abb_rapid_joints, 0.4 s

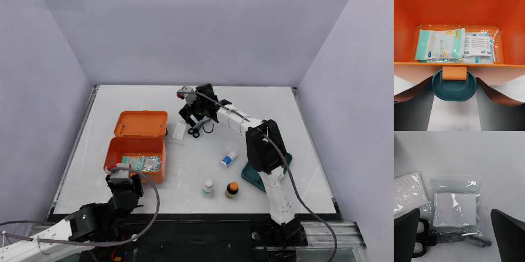R joints 29 134 108 -16 -14 -25, 523 8 68, 53 55 -64, 81 -56 18, 86. L joints -62 21 15 -31 -57 -34, 186 232 106, 94 0 -33, 1 -100 2, 49. Camera -96 9 839, 56 -2 -83, -2 -100 2
T_ROB_R: MoveAbsJ [29.3,133.7,107.9,-15.8,-13.5,-25.2], vmax, fine, tool0;
T_ROB_R: g_MoveTo 85.7;
T_ROB_L: MoveAbsJ [-62.4,20.9,14.6,-31.4,-56.6,-34.3], vmax, fine, tool0;
T_ROB_L: g_MoveTo 48.9;

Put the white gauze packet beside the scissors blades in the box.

T_ROB_R: MoveAbsJ [28.5,133.4,106.0,-13.8,-13.1,-25.0], vmax, fine, tool0;
T_ROB_R: g_MoveTo 86.2;
T_ROB_L: MoveAbsJ [-62.3,20.9,14.6,-32.1,-56.3,-33.3], vmax, fine, tool0;
T_ROB_L: g_MoveTo 5.2;
